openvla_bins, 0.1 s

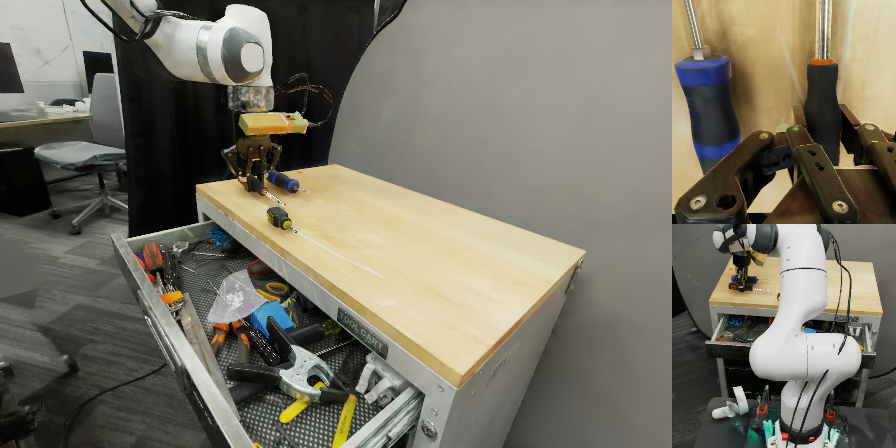R -189 -91 767, -8 88 46, -76 25 -60, 30. Camera 265, 7 -91 -41

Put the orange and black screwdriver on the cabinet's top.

128 128 128 128 128 128 1
